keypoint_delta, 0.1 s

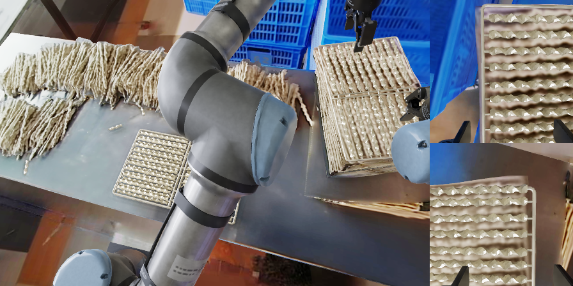R 372 589 283, 3 100 9, 2 9 -100, 87. L 313 582 586, 9 99 -5, 3 -5 -100, 88. Camera 757, -10 89 45, 99 11 0

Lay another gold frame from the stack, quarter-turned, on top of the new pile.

R500500500500501496500500504 L502502499500501500501501500
